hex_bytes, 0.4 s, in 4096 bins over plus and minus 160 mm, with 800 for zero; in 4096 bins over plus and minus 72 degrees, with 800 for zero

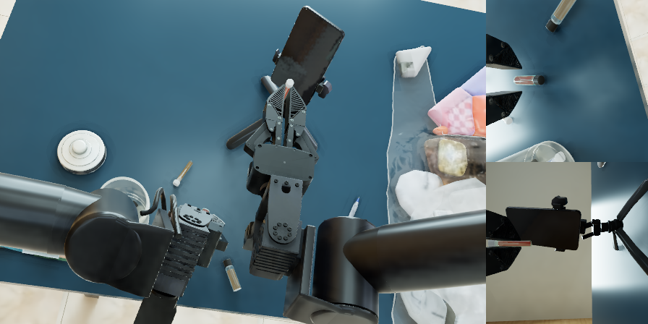R 167 644 395, 13 17 98, -99 0 13, 7. L 62 828 259, 18 87 47, -93 0 36, 28. Camera 868, 14 90 40, 99 -16 0

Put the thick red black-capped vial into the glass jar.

8007FC802800800800FFF8688008A8800800800C1E
